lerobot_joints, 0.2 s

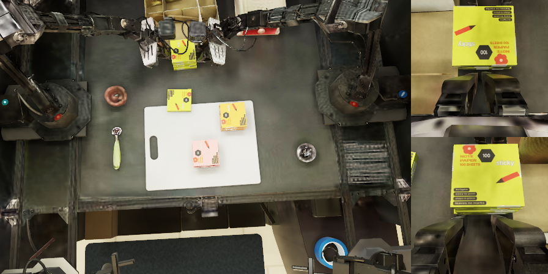R joints -27 23 20 53 22 -75, 169 9 23, -3 60 -80, 100 4 -1, 31. L joints 35 8 41 -55 21 81, 178 114 24, 1 -54 -84, -100 -4 1, 4. Camera -312 13 1002, 20 -1 -98, -5 -100 0
{"right_j1.pos": -27.4, "right_j2.pos": 23.4, "right_j3.pos": 19.9, "right_j4.pos": 53.4, "right_j5.pos": 21.7, "right_j6.pos": -75.1, "right_grip.pos": 54, "left_j1.pos": 35.0, "left_j2.pos": 8.1, "left_j3.pos": 40.8, "left_j4.pos": -54.8, "left_j5.pos": 21.1, "left_j6.pos": 80.8, "left_grip.pos": 7}

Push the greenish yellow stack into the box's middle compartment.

{"right_j1.pos": -27.1, "right_j2.pos": 23.8, "right_j3.pos": 19.4, "right_j4.pos": 53.4, "right_j5.pos": 21.8, "right_j6.pos": -75.4, "right_grip.pos": 55, "left_j1.pos": 34.7, "left_j2.pos": 8.6, "left_j3.pos": 40.3, "left_j4.pos": -54.6, "left_j5.pos": 21.2, "left_j6.pos": 80.2, "left_grip.pos": 6}
